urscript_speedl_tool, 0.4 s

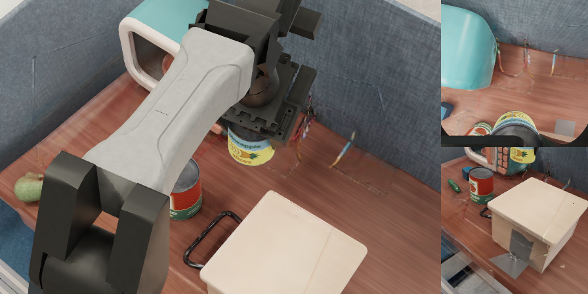R 40 697 474, 17 91 37, 90 0 -43, 61. Camera 849, 0 84 55, 100 0 0

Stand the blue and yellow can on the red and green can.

speedl(in_tool([-0.070, -0.118, -0.011, 0.15, 0.01, -0.32]), a=5)
rq_move(90)
